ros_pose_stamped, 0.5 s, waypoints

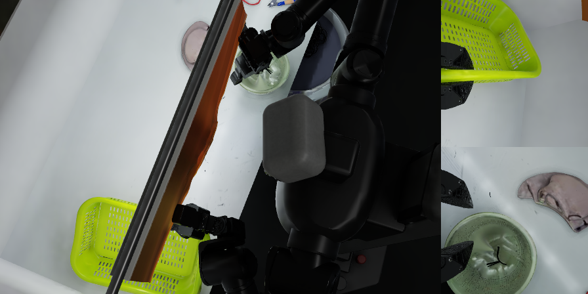R 258 -305 115, 8 -6 -100, -68 -73 -1, 51. L 382 170 179, 82 2 -57, 3 -100 1, 11. Camera 165 279 1669, 7 -22 -97, -96 -29 0
right_pose: {position: {x: 0.2585, y: -0.3047, z: 0.1153}, orientation: {x: 0.930, y: -0.365, z: 0.046, w: 0.013}}
right_gripper: {position: 0.0506}
left_pose: {position: {x: 0.3822, y: 0.1701, z: 0.1786}, orientation: {x: -0.885, y: -0.018, z: -0.465, w: 0.001}}
left_gripper: {position: 0.0114}

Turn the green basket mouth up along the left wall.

right_pose: {position: {x: 0.2586, y: -0.3048, z: 0.1154}, orientation: {x: 0.930, y: -0.365, z: 0.046, w: 0.013}}
right_gripper: {position: 0.0507}
left_pose: {position: {x: 0.3858, y: 0.1846, z: 0.1155}, orientation: {x: -0.871, y: 0.102, z: -0.457, w: 0.145}}
left_gripper: {position: 0.0000}
